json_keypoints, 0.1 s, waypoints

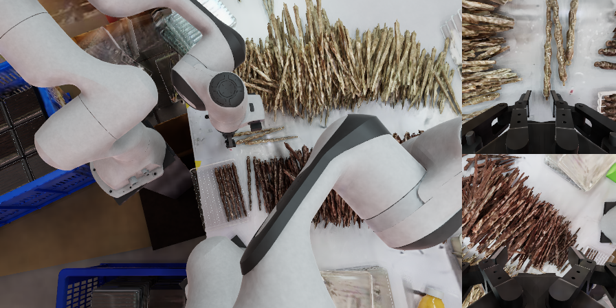R 331 -223 309, -1 -3 -100, -100 0 1, 85. L 226 103 34, 0 2 -100, -50 -86 -1, 27. Camera 73 -97 994, 12 14 -98, 77 -64 0
{"right": {"points": [332.7, -219.0, 428.7, 383.5, -222.8, 308.0, 278.6, -222.4, 309.4]}, "left": {"points": [225.3, 100.9, 154.3, 213.9, 82.6, 33.9, 237.3, 123.0, 34.6]}}

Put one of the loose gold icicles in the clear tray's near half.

{"left": {"points": [221.6, 96.8, 152.7, 210.5, 76.1, 32.7, 233.8, 116.6, 32.7]}}
